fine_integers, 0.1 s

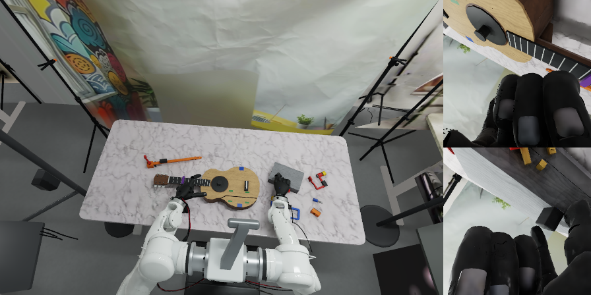R 492 -296 69, 59 15 -79, -79 28 -54, 37, tips 11 -129 212, 27 -163 198, 12 -122 113, 25 -126 115, 25 -115 98. L 371 158 163, 22 -87 -43, 92 33 -21, 93, tips -58 107 197, -54 228 195, -9 130 109, -4 126 98, 9 126 85. Camera -80 13 1416, 50 3 -87, 7 -100 0
49206,-29646,6870,-15542,19853,-3517,3706,1071,-12924,21190,2739,-16318,19829,1234,-12182,11272,2527,-12577,11478,2507,-11499,9796,37080,15833,16317,11196,18528,-9596,9300,-5841,10701,19664,-5369,22799,19546,-858,13006,10889,-392,12637,9762,858,12572,8507

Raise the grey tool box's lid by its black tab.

49215,-29650,6343,-15513,19862,-3514,3550,1068,-12920,21192,2738,-16320,19830,1234,-12182,11272,2527,-12577,11478,2506,-11499,9796,37080,15833,16317,11196,18528,-9596,9300,-5841,10701,19664,-5369,22799,19546,-858,13006,10889,-391,12637,9763,858,12572,8507
